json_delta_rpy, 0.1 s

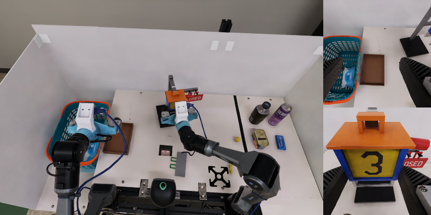R 381 -4 208, 90 21 -37, 23 -97 0, 80. L 217 288 328, 78 -1 -63, 0 -100 3, 97. Camera -142 44 952, 57 2 -82, 6 -100 1

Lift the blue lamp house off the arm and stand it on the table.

{"right": {"position": {"x": -1.8, "y": -1.2, "z": 0.2}, "rotation": {"roll": -0.4, "pitch": -0.1, "yaw": 0.0}, "grip": 0.41}}
